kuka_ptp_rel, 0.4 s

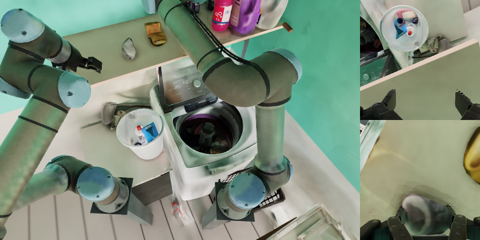R joints -56 -118 -51 -100 82 64, 667 -26 14, 10 -9 -99, 49 87 -2, 61. L joints 71 -127 113 -103 -82 -15, 369 331 65, 47 0 -88, 1 100 0, 88. Camera -175 -47 603, 53 3 -85, 5 -100 -1

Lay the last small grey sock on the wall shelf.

R: PTP_REL {A1 0.00, A2 -0.02, A3 0.14, A4 -0.13, A5 0.01, A6 0.00}
R: GRIP(87.6)
